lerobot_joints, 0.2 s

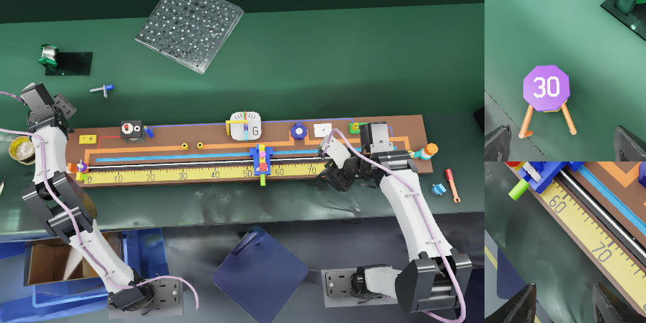R joints 3 87 66 -57 -30 -39, 300 -210 160, 16 50 -85, 73 -64 -25, 38. L joints 24 136 109 -22 -12 -14, 548 590 94, 51 46 -73, 68 -74 1, 66. Camera 81 24 1084, 27 -1 -96, -5 -100 0
{"right_j1.pos": 2.8, "right_j2.pos": 87.5, "right_j3.pos": 66.1, "right_j4.pos": -56.5, "right_j5.pos": -29.8, "right_j6.pos": -38.7, "right_grip.pos": 42, "left_j1.pos": 23.7, "left_j2.pos": 135.9, "left_j3.pos": 109.4, "left_j4.pos": -21.6, "left_j5.pos": -12.1, "left_j6.pos": -14.5, "left_grip.pos": 74}

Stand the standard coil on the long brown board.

{"right_j1.pos": 2.8, "right_j2.pos": 87.5, "right_j3.pos": 66.1, "right_j4.pos": -56.5, "right_j5.pos": -29.8, "right_j6.pos": -38.7, "right_grip.pos": 43, "left_j1.pos": 24.2, "left_j2.pos": 139.8, "left_j3.pos": 111.7, "left_j4.pos": -19.1, "left_j5.pos": -15.6, "left_j6.pos": -16.0, "left_grip.pos": 74}
